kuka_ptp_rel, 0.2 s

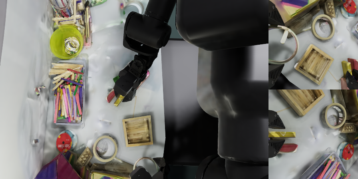R joints -11 -28 73 -91 -31 33 -14, 226 20 48, 28 41 -87, 83 -56 -1, 25. L joints 54 43 0 -119 3 33 -20, 125 285 107, 24 -24 -94, -71 -70 0, 86. Camera 171 161 1131, 1 -15 -99, -100 -5 0

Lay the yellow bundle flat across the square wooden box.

R: PTP_REL {A1 -0.02, A2 0.11, A3 0.00, A4 0.17, A5 -0.02, A6 0.00, A7 0.04}
R: GRIP(0.7)
L: GRIP(71.8)
